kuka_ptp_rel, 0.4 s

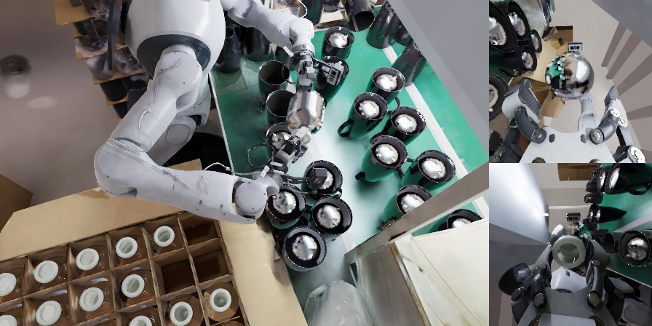R joints -6 29 -6 -111 89 -20 57, 328 -380 404, 67 74 -1, -1 0 -100, 60. L joints 34 -84 -34 -86 -43 15 -33, 370 -239 401, -4 -100 0, 0 0 100, 120. Camera 129 -823 1147, 4 45 -89, 100 -8 0

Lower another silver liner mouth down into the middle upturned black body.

R: GRIP(20.1)
L: PTP_REL {A1 -0.60, A2 -4.62, A3 1.59, A4 2.80, A5 1.13, A6 -0.05, A7 2.38}
L: GRIP(120.6)
